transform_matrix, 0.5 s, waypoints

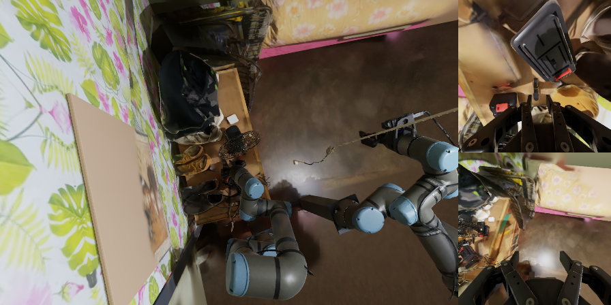R 372 -288 430, 48 -1 -88, -2 -100 0, 88. L 466 262 63, 48 22 -85, -17 97 16, 35. Camera 390 283 1419, 10 -4 -99, -36 -93 0
right matrix: 0.877 -0.015 0.481 0.372 -0.013 -1.000 -0.008 -0.288 0.481 0.001 -0.877 0.430; gripper: 0.088
left matrix: -0.861 -0.165 0.481 0.466 -0.064 0.973 0.220 0.262 -0.504 0.159 -0.849 0.063; gripper: 0.035

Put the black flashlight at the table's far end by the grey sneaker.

left matrix: -0.860 -0.166 0.483 0.491 -0.064 0.973 0.220 0.266 -0.506 0.158 -0.848 0.021; gripper: 0.034
